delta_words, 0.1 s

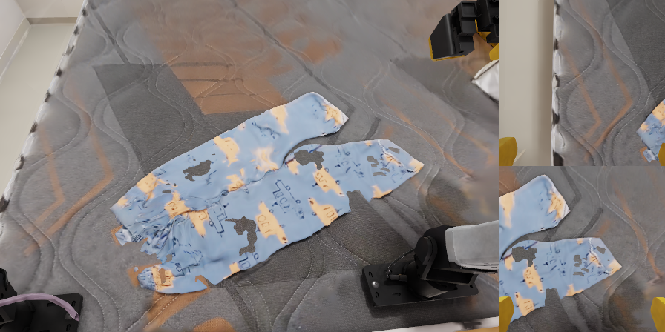R 355 257 405, -5 89 45, 100 1 9, 94. L -420 256 332, -2 89 46, 100 -3 8, 94. Camera 572, 4 82 57, 100 -5 0

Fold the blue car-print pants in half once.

R left 6 down 5 away 7 cw 2 L right 8 down 5 away 1 cw 2
